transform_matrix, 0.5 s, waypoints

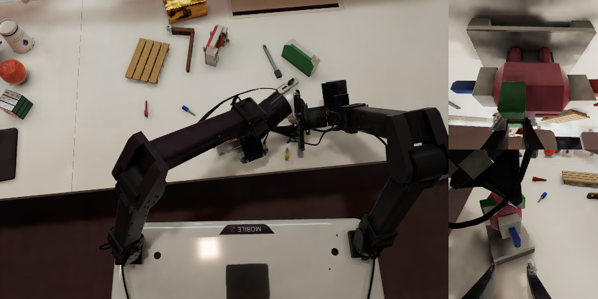R 327 -84 65, 2 95 -32, 100 -2 1, 27. L 327 17 91, 48 17 -86, -34 94 -1, 15. Camera -36 55 902, 33 0 -95, -3 -100 -1
right matrix: -0.002 1.000 0.023 0.327 0.320 -0.021 0.947 -0.084 0.947 0.009 -0.320 0.065; gripper: 0.027
left matrix: -0.810 -0.340 0.478 0.327 -0.297 0.940 0.166 0.017 -0.506 -0.008 -0.862 0.091; gripper: 0.015

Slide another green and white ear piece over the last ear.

right matrix: 0.000 1.000 0.024 0.327 0.321 -0.022 0.947 -0.084 0.947 0.007 -0.321 0.065; gripper: 0.028
left matrix: -0.814 -0.340 0.471 0.326 -0.300 0.940 0.161 0.017 -0.498 -0.010 -0.867 0.091; gripper: 0.028
